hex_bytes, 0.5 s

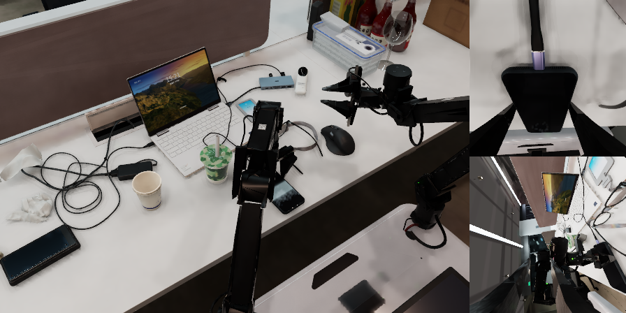R 247 692 878, -98 7 18, 3 98 -22, 34. L 108 911 756, 12 99 -11, 81 -3 58, 80. Camera 929, 0 73 68, 100 0 0

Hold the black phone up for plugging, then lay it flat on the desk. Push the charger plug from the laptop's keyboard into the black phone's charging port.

8008008008008008009C58038157FD7F08017F88BB
